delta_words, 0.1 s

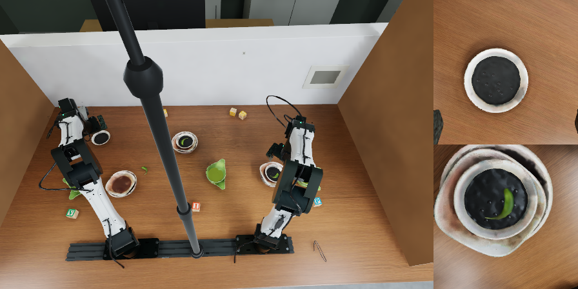R 287 851 466, 0 100 0, 80 0 -61, 100. L -555 882 664, -10 86 49, 89 -15 43, 99. Camera 995, 2 83 56, 100 -2 0

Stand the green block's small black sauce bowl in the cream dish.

R right 0 tipaway 0 open 1 L left 13 down 17 away 18 tipnear 2 cw 2 tipleft 6 open 1
